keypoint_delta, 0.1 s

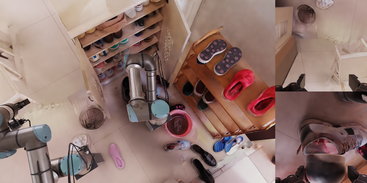R 138 1844 494, 57 82 3, 27 -23 94, 87. L -620 993 233, -24 88 40, -86 0 -51, 87. Camera 1979, 0 95 30, 100 0 0

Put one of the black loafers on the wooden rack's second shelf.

R503504500499501496501499505
